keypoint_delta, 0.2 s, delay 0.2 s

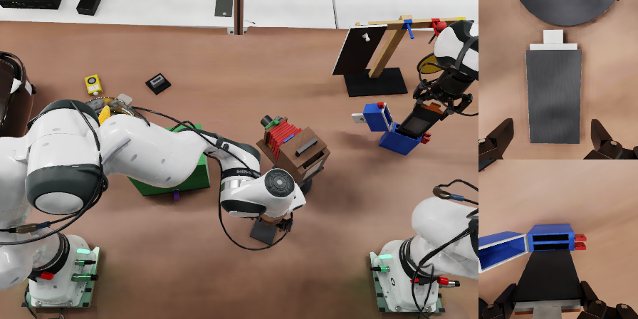R 584 854 551, -6 99 -14, 91 -1 -40, 77. L 97 1051 259, 0 100 0, 92 0 -40, 89. Camera 1105, 1 91 42, 100 -1 0

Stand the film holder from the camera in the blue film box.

R500517503537499485464500518 L500500500504500498496500502
